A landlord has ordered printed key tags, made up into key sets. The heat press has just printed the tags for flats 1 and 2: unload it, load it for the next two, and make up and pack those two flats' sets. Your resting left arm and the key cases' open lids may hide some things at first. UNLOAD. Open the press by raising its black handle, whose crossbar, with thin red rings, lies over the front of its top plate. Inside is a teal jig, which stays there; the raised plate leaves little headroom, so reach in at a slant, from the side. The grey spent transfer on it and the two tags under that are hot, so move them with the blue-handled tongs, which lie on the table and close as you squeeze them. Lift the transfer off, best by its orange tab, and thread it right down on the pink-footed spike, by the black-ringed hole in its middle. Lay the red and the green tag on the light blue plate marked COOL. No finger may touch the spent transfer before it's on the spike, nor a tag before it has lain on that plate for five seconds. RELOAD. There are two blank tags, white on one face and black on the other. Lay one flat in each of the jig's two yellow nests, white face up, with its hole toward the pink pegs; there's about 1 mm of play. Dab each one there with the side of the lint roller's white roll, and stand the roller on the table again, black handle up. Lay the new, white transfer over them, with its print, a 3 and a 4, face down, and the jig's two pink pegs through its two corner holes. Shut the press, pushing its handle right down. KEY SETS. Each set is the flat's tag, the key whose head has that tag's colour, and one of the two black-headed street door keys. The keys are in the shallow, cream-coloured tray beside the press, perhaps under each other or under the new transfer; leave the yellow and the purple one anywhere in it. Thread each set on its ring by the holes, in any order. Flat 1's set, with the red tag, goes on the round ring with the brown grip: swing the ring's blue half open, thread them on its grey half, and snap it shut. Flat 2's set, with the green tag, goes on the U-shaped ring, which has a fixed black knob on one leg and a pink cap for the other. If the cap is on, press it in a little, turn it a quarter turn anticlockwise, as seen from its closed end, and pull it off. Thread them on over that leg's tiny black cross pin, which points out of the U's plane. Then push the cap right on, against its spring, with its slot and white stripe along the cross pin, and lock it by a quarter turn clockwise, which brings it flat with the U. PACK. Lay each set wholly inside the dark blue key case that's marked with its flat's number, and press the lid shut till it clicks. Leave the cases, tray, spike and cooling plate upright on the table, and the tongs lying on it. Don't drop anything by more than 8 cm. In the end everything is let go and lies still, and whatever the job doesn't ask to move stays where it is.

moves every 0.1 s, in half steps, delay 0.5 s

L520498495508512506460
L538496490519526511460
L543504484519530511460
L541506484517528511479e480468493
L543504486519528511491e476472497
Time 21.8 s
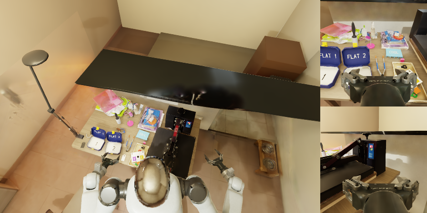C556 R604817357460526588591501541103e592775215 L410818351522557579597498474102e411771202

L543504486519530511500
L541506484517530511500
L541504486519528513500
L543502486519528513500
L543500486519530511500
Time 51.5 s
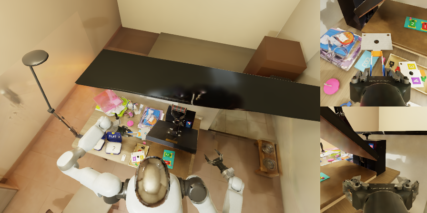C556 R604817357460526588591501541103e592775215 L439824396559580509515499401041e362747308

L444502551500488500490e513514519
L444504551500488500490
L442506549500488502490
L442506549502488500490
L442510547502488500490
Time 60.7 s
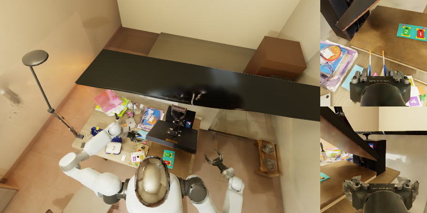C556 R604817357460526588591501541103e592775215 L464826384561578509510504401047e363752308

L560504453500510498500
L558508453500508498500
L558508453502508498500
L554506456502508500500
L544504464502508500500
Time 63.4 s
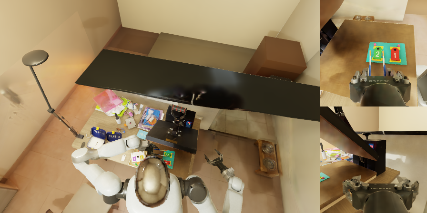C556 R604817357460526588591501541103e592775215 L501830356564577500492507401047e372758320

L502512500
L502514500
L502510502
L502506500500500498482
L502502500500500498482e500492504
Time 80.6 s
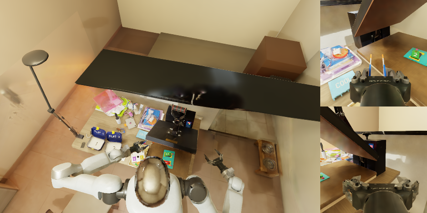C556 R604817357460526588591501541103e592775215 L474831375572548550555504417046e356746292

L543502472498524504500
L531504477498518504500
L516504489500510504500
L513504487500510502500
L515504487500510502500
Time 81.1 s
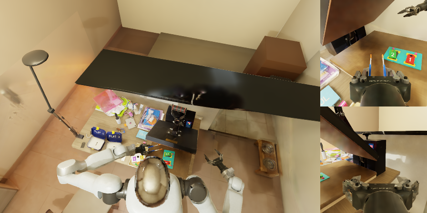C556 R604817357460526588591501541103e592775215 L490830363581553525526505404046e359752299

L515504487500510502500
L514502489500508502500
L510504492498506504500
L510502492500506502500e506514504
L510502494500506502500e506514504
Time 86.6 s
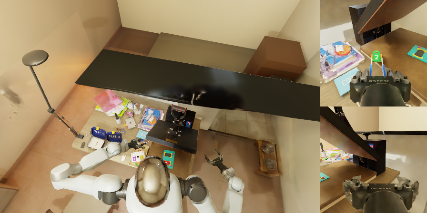C556 R604817357460526588591501541103e592775215 L467830381570556545554501416041e356748290

L488520511498494502490e504520496
L494514510498496500490
L493514514498494500490
L493516512498494500490
L494514508498494500490
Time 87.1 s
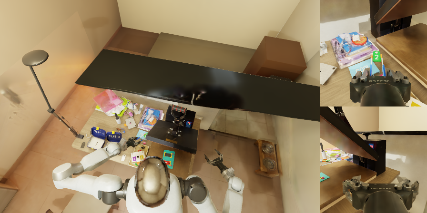C556 R604817357460526588591501541103e592775215 L458839389560559554567500426041e357750291

L496512506
L498510506498496502490
L496510506
L498510506500496500490
L496508506
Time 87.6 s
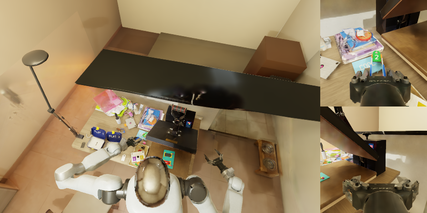C556 R604817357460526588591501541103e592775215 L456843392557560556571500429041e358754292

hold
hold
hold
hold
L502510500
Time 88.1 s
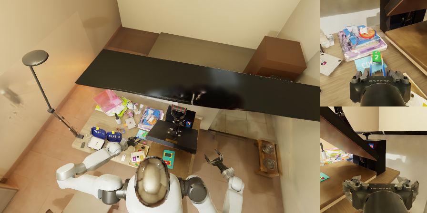C556 R604817357460526588591501541103e592775215 L455846394554561558573500432041e359756292

L502520500502500498490
L500526500
L496522500500500498490
L498516502
L498512500
L500510498502502500490
L500512500
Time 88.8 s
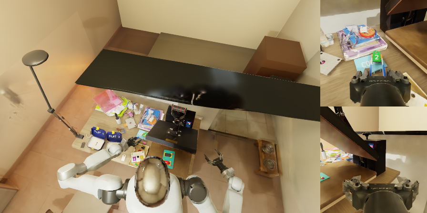C556 R604817357460526588591501541103e592775215 L455849394554560558573500432041e359757293

L498516498
L500510500
L500506500
hold
L500500498500500500514
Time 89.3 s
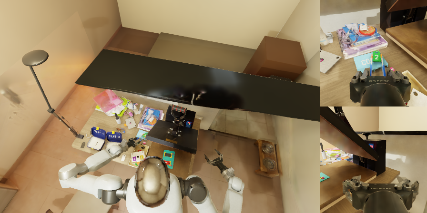C556 R604817357460526588591501541103e592775215 L455852394555559559573500432041e360759293

L500500498500500500506
hold
hold
hold
hold
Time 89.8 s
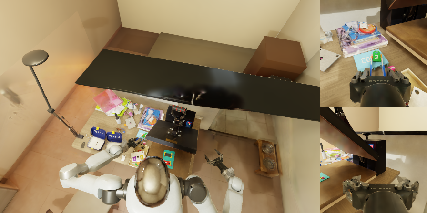C556 R604817357460526588591501541103e592775215 L455854394555559559573500432042e360760294

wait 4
L498476498
L496454494
L509430482502510498500
L524420463502522498500
L536424450502530498500
L544430446504534496500
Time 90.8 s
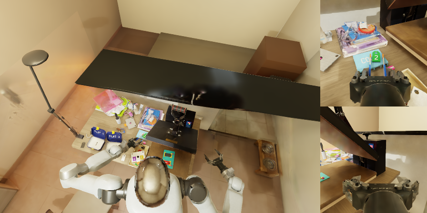C556 R604817357460526588591501541103e592775215 L455853394555559558573499432048e360759293

L542446448502530498500
L538458456502526500500
L542470456502526500500
L542478454500526500500
L544486452500526502500e504518504
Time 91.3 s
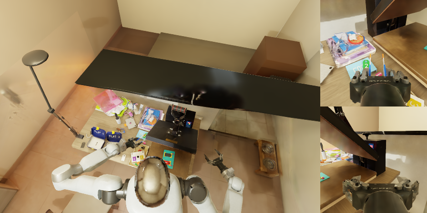C556 R604817357460526588591501541103e592775215 L460837385565558549560499420048e356750289

L548492452500528502500e508526508
L552496450500528500500
L548498454500526502500
L548500452500526502500
L550502452500526502500
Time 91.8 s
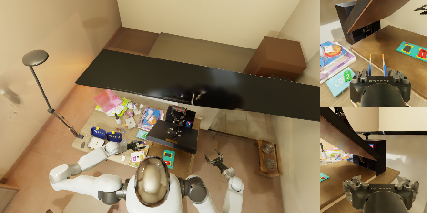C556 R604817357460526588591501541103e592775215 L470829372575558531538500408048e356747289

L548504452498526504500
L550502452500526502500
L546502456500524502500
L536504460498520502500
L531502473500516502500
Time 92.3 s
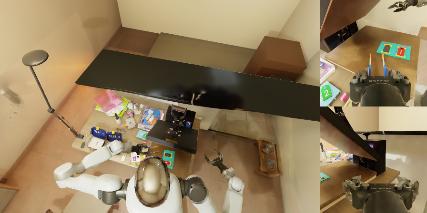C556 R604817357460526588591501541103e592775215 L481828360579559514516501401048e358753293

L517502485500508502500e510520508
L514500489500506500500e508518504
L515502485500508500500
L517502485500508500500
L512502489500506502500
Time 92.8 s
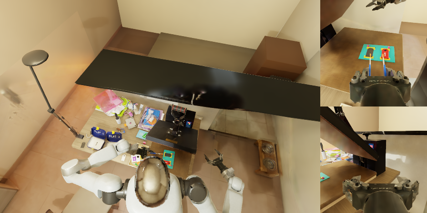C556 R604817357460526588591501541103e592775215 L493830347578562495493500400048e362760300

L510502494500506502500
L512500491
L510500492500504500500
L510500492500506500500
L510500494
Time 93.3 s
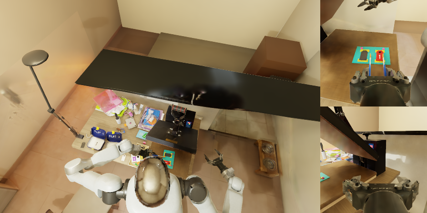C556 R604817357460526588591501541103e592775215 L497831343577563489486500401048e365763303

hold
hold
hold
hold
L504508500
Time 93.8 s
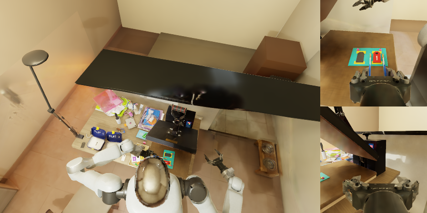C556 R604817357460526588591501541103e592775215 L499831341576563486481500402048e366764305

L508512500
L508514498
L506512498
L506512496
L504512498
L502514498
L500510500
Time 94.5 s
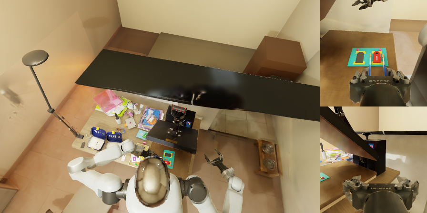C556 R604817357460526588591501541103e592775215 L500832340576563486481501402048e367765306

hold
hold
L500500500500500500482
L500500500500500500482
L500500500500500500487
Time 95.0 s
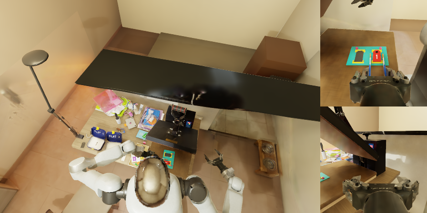C556 R604817357460526588591501541103e592775215 L501835340576563486481500402048e368767306

L500500500500500500490
L500500500500500500490
L500500500500500500490
hold
hold
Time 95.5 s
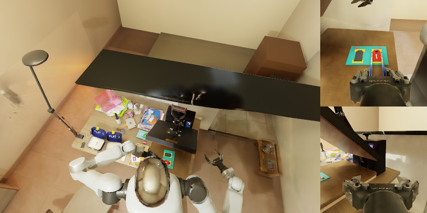C556 R604817357460526588591501541103e592775215 L501836340576563486481500402041e368767306

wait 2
L500484502
L498468502
L481466521500488498490
L460478538500476498490
L450490544500472500490
L454490542500474498490
L454490542500474498490
L450492544500472500490
L452492544500472500490
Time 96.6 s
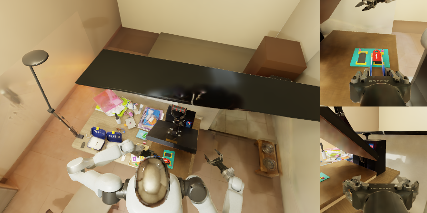C556 R604817357460526588591501541103e592775215 L498831343578562490487500401041e366764304

L454492542500474498490e484480465
L454494542500474498490e486482467
L452494544498472500490
L452496544498472500490
L452498544500474500490
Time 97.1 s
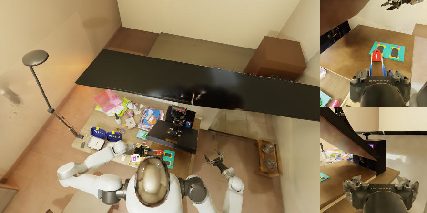C556 R604817357460526588591501541103e592775215 L486829356578562511513500401041e359756294

L452502542500474500490
L450506546500472500490
L450514544498472502490
L452520544498472502490
L454524544498474502490
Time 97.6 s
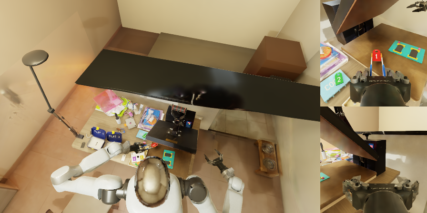C556 R604817357460526588591501541103e592775215 L474828367573561529538499407041e356751287

L456528542498474502490
L458532544498474502490
L462536540498474504490
L477520523498484502490e506524496
L483516517498488500490e506524496
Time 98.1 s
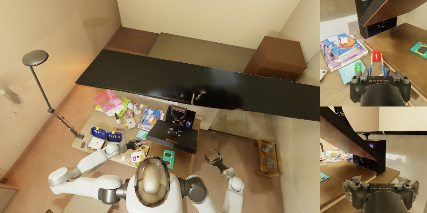C556 R604817357460526588591501541103e592775215 L462832379563562547560499420041e355749284

L477520527500484502490
L477524525498484502490
L489512513498492500490
L489510513500492500490
L487512515500490500490
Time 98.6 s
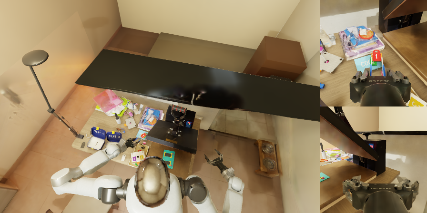C556 R604817357460526588591501541103e592775215 L453839388551564557575500434041e356754284

L488512511498492500490
L490508510498494502490
L492506510500494502490
L494504510
L492506510500496500490
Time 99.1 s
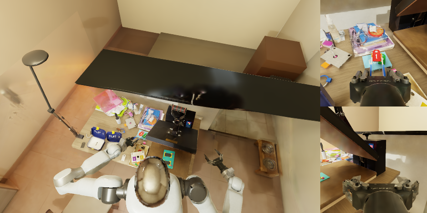C556 R604817357460526588591501541103e592775215 L449842393545565562581500441041e358757285

L490506510500494500490
L496504506
hold
hold
hold
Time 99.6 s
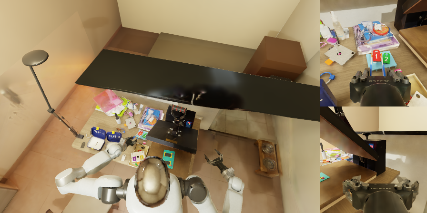C556 R604817357460526588591501541103e592775215 L446845395540565564584501446041e359760285

hold
L498510500498500500490
L500518502
L500520502496500502490
L500516500
L500512502
L500510500
